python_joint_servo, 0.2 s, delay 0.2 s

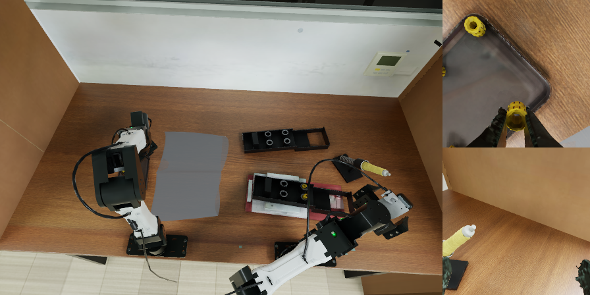R joints -60 11 21 -23 0 0, 114 -444 246, 49 -85 -21, -87 -50 1, 94. L joints 13 97 56 -32 -14 -35, 330 369 61, 23 30 -93, 77 -64 -2, 15. Camera -145 38 925, 52 1 -85, 5 -100 2
right.servo_j([-1.048, 0.194, 0.371, -0.393, 0.008, 0.002])
right.gripper.move(0.094)
left.servo_j([0.227, 1.698, 0.986, -0.555, -0.245, -0.603])
left.gripper.move(0.015)

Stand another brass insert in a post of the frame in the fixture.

left.servo_j([-0.108, 1.442, 0.935, -0.712, -0.213, -0.491])
left.gripper.move(0.000)
